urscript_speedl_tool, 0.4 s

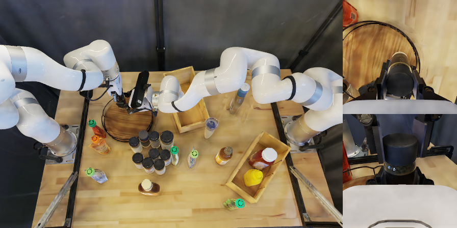R -232 899 499, -94 29 16, 16 0 99, 44. L -231 848 499, 0 100 0, -9 0 100, 41. Camera 984, 0 90 43, 100 0 0

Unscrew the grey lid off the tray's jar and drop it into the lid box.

speedl(in_tool([-0.008, 0.000, 0.000, 0.00, -0.01, 0.00]), a=5) # right
rq_move(255) # right
speedl(in_tool([-0.002, 0.002, -0.012, 0.00, -0.01, -1.48]), a=5) # left
rq_move(255) # left
